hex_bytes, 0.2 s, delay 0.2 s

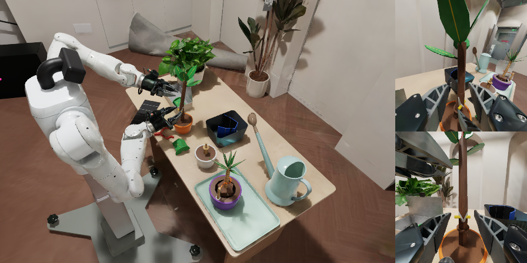R -103 938 983, 75 -5 65, 66 2 -75, 46. L -116 849 1025, 93 21 -29, -25 -18 -95, 34. Camera 1082, 0 74 67, 100 0 0

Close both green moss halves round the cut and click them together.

7FE8037B08008008006F580080080080080080096A
